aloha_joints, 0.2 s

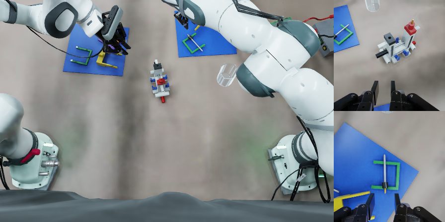R joints 66 53 -42 -74 33 102 163, 534 -99 120, -16 -12 -98, -62 79 1, 37. L joints 51 37 -83 -141 7 152 74, 379 161 166, -19 -53 -83, -95 31 2, 24. Camera -172 1 1146, 29 0 -96, 1 -100 1
[0.888, 0.652, -1.442, -2.461, 0.126, 2.653, 1.291, 0.27, 1.158, 0.926, -0.735, -1.285, 0.575, 1.778, 2.843, 0.42]

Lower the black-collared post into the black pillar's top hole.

[0.888, 0.652, -1.442, -2.461, 0.126, 2.653, 1.291, 0.27, 1.188, 0.973, -0.780, -1.297, 0.633, 1.810, 2.801, 0.42]
